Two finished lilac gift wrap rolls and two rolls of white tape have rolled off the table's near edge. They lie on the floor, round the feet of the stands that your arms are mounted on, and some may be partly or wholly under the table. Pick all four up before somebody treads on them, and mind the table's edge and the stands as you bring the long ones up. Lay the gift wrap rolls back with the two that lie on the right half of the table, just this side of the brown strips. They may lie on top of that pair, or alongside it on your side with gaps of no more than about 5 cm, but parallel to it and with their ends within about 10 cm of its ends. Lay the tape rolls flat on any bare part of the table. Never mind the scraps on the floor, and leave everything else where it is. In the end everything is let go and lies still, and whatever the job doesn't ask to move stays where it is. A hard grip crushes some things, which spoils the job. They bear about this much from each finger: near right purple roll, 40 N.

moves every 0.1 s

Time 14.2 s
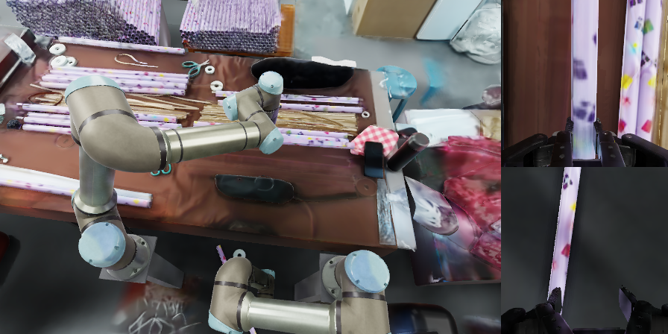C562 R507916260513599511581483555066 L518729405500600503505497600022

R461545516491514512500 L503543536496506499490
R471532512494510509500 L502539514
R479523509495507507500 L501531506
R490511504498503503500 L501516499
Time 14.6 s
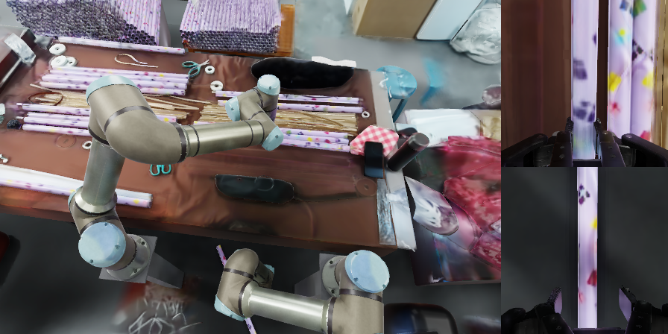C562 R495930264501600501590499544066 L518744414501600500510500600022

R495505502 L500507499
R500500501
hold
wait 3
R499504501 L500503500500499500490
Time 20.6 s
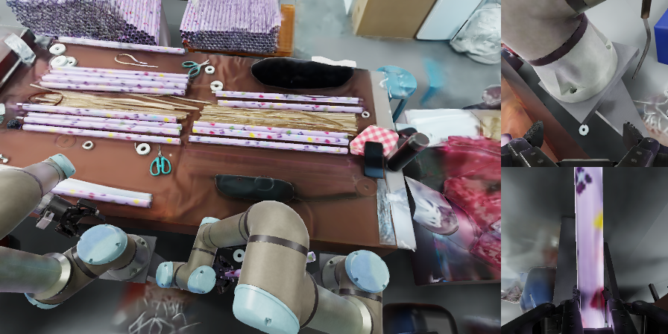C562 R493782284567574510487499599023 L367745313570567477435547441087

R514444516491493505490 L461550461491469505500
R516445518491494506490 L466556466490470505500
R516445518491494507490 L469560469489470504500
R518446521491495508490 L474566476488472504500
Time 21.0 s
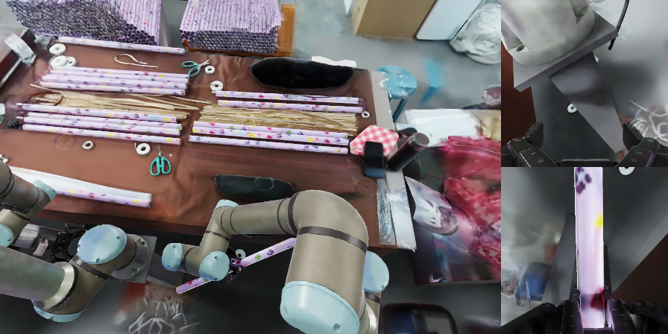C562 R499761291560579506478509597023 L354766301572570495461535415087

R518447522492495509490 L475568480488474504500
R520451527493495509490 L479570486487476504500
R520453529493495509490 L480571487486476504500
R522458536493496509490 L482573490486476504500
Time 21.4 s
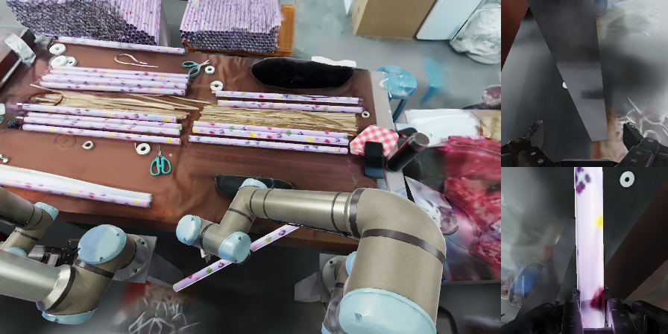C562 R506743301551586501471516594023 L346792295568573505489517402087

R522461539493497510490 L483573492486477504500
R522465544495498510490 L484574495487478504500
R521468545496498510490 L485573496487478504500
R519472549497500509490 L486574498487478504500
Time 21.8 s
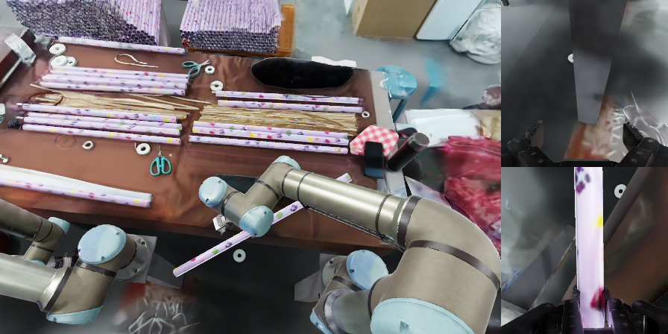C562 R514730317540592497466518592023 L340819293561578511517500401087

R518475551497501510490 L487574499487478504500
R514479555498504510490 L488575502488478504500
R512482556499505511490 L489574503489478505500
R508486559501508511490 L490574505490478505500
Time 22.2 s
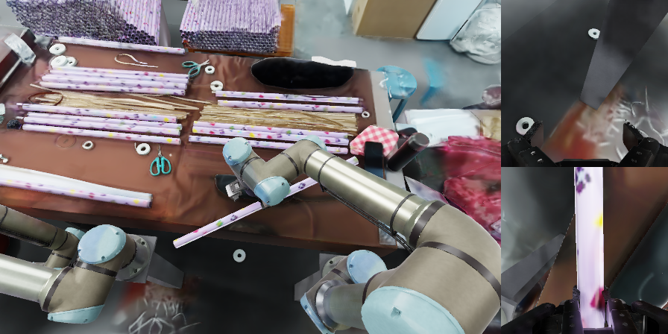C562 R519723337528596492468517593023 L336847294553583515544487411087

R507489559502509511490 L490574506491479505500
R505493561503511509490 L491574509493479504500
R505497561503511508490 L492574511494479504500
R504501562503512507490 L493573515496478504500
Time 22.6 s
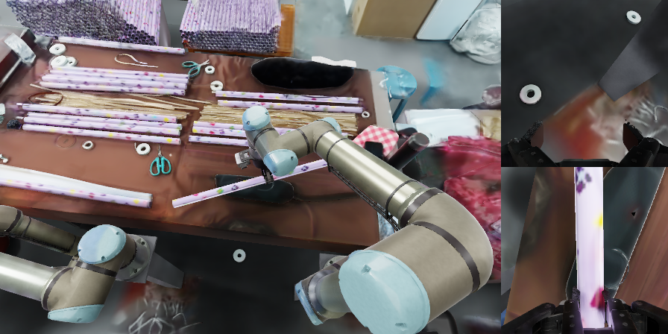C562 R521720359515599493480510597023 L332875297544588520567483428087

R504504561504512507490 L494573518498478504500
R503508561504513506490 L497571525503479503500
R503510560504513506490 L499569529506480502500
R503517559504513506490 L502564536511483500500
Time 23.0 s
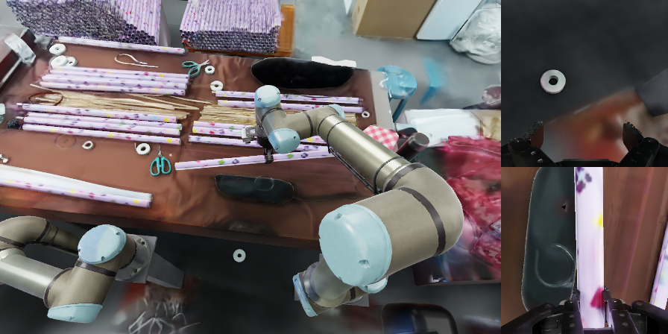C562 R522723381506600496495505600023 L330901307533588534584488448087

R503521558504512505490 L503561540513484499500
R503530549504510504490 L505555544516488499500
R502534542503509503490 L507550545516491499500
R502537525502506503490 L508542544515495499500
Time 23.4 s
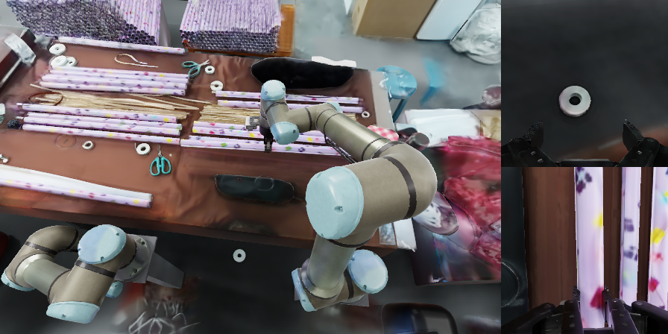C562 R522734399501600500507500600023 L332921323528579554591496459087

R501537515501504502490 L508537543513497499500
R500529504 L506526534510499499500
R500523501 L505519525507499499500
R500511499 L503508512503500499500
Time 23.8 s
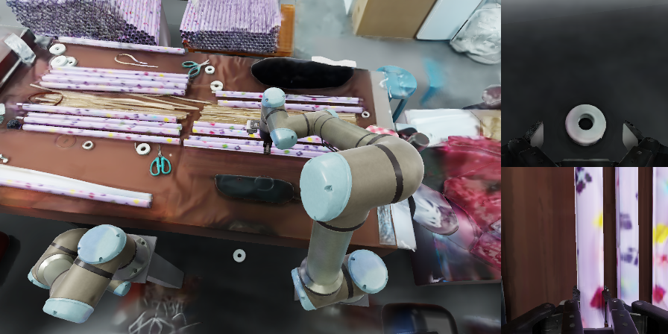C562 R522744401500600500509500600023 L333931334527572564592500461087

R500506500 L502503505
hold
hold
hold
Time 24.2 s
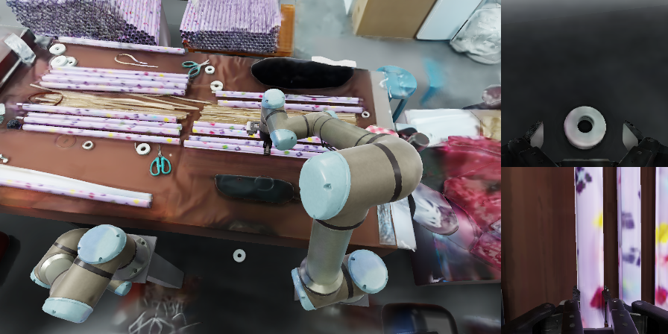C562 R522745401500600500509500600023 L334931335528572564592500461087

hold
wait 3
R500503501500499500490 L502505502
R500506502 L504510504
R500511502500498500490 L508518508501500499500
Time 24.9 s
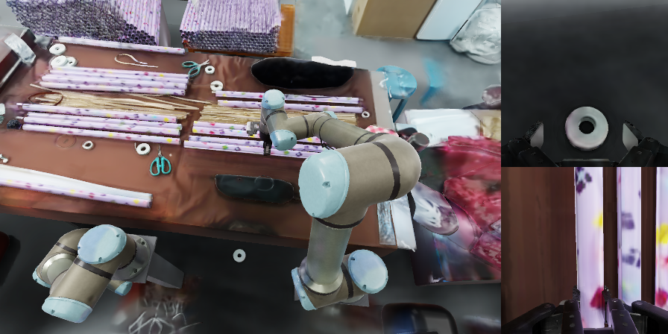C562 R522746401500600500509500600023 L334933336527572564592500461087

R500513502 L511522510502500499500
R501514501 L511525512
R501513501 L510524512502500499500
R500509500 L508520510
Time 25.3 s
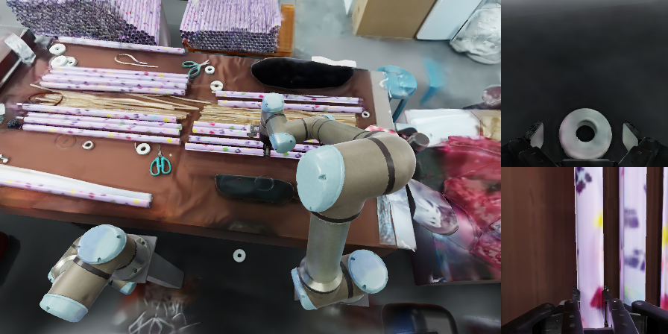C562 R523751402500600500508500600023 L337942341528570566592500461087

R500507499 L507517507
R500503499499500500515 L505511504
R500502499499500500515 L503507503
R500500500500499500515 L502503501500499500460
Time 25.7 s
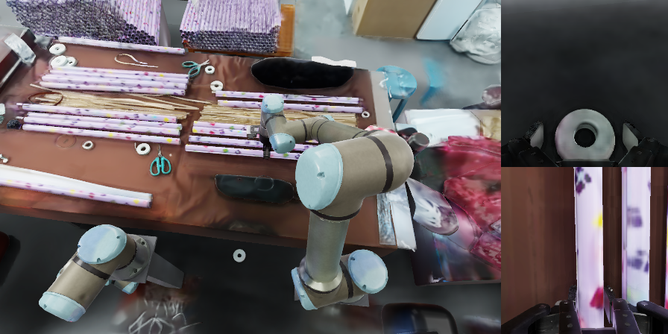C562 R523752402500600500508500600035 L338945343528569566592500461087

R500500500500499500507 L502503500500500500460
L502502499500500500460
L501501499500500500473
L501501499500500500480
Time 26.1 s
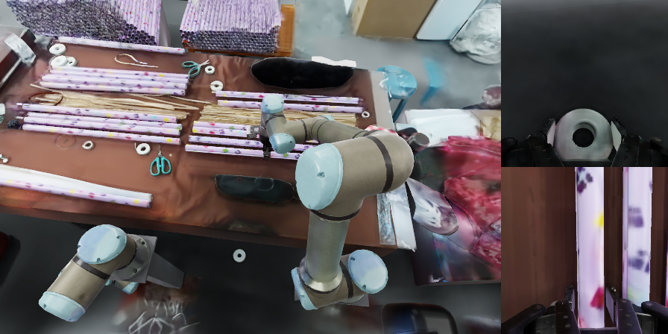C562 R523752402500600500507500600038 L338945343528569567592500461065

L501501499500500500480
L501501499500500500480
hold
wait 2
R500493501 L501495499
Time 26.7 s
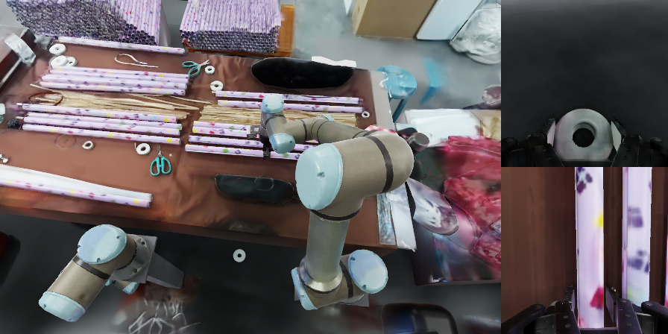C562 R523752402500600500507500600038 L338945343528569567592501461064

R500486502 L501489499
R500470500 L497474493500495498490
R500460498 L493465488501490497490
R494454482502503498500 L490456480500485495490
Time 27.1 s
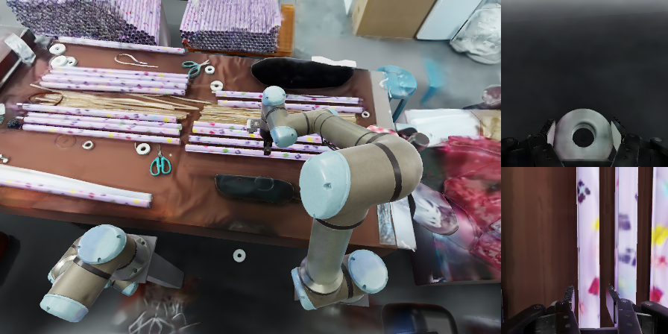C562 R522741401500600500508500600038 L338936339525568569595498468064

R488455467504506496500 L489455478498483494490
R481465448505508494507 L486450474495482493490
R479475441506509494507 L486447472493483492490
R477488435507509494516 L486441471490487492490
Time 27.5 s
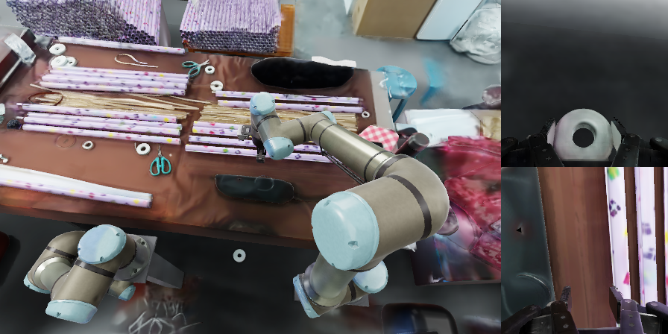C562 R516729383507600506517493598045 L334918329517571569599487490064

R478493435508510495510 L486436472487490491490
R478499434508509496518 L487431475486496493490
R479501434509509496510 L489429476486500493490
R479505434509508496519 L492429477488506494490
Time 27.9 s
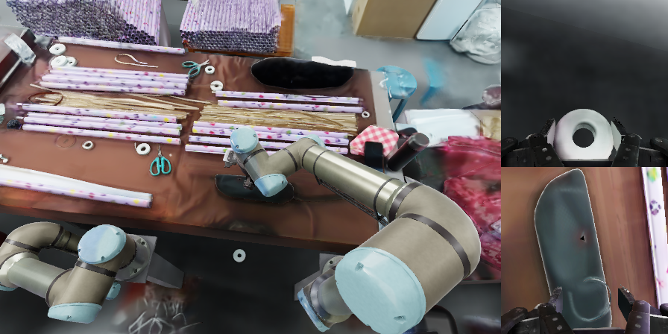C562 R508728359514598516528481594064 L331892320522580556597476497064

R480508435510508497510 L492429478488508494490
R480512435510508498518 L493428479490510496490
R481514435511508499509 L494427480491511496490
R481517436511507499515 L496427481493513497490
